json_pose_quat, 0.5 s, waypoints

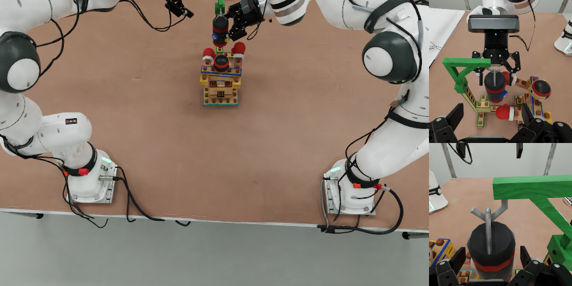R 497 16 275, -6 86 -51, 100 7 0, 85. L 487 115 388, 4 -71 -71, -100 -6 1, 89. Camera -307 -3 1138, 36 2 -93, 5 -100 -1
{"right": {"position": [0.497, 0.016, 0.275], "rotation": [0.359, -0.594, -0.636, -0.338], "gripper": 0.085}, "left": {"position": [0.487, 0.115, 0.388], "rotation": [0.266, 0.675, -0.631, 0.276], "gripper": 0.089}}

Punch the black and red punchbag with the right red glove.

{"right": {"position": [0.497, 0.016, 0.281], "rotation": [0.359, -0.594, -0.635, -0.339]}}
